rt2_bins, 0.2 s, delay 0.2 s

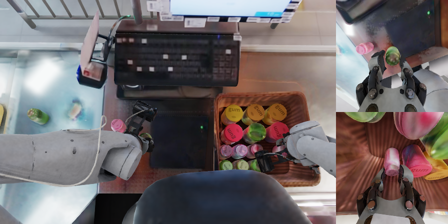R 279 -380 93, 5 -20 -98, 97 25 0, 37. L 328 106 148, 33 -18 -93, -47 -88 0, 37. Camera 184 34 964, 27 -1 -96, -4 -100 0

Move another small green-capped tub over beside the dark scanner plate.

0 128 128 128 128 128 128 221 126 107 109 127 127 113 221
